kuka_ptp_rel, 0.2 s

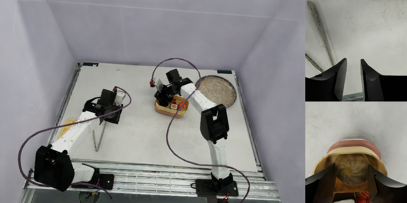R joints 26 131 113 -45 -26 -39, 448 -21 74, 18 57 -80, 95 -30 -1, 48. L joints -16 76 58 -42 0 0, 291 224 121, 48 -13 -87, -26 -96 0, 25. Camera -123 32 950, 54 0 -84, 5 -100 3

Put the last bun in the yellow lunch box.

R: PTP_REL {A1 -0.03, A2 0.00, A3 -0.06, A4 0.06, A5 -0.01, A6 0.34}
R: GRIP(61.3)
L: PTP_REL {A1 -0.32, A2 -0.52, A3 -0.29, A4 -0.76, A5 -1.98, A6 0.24}
L: GRIP(25.7)
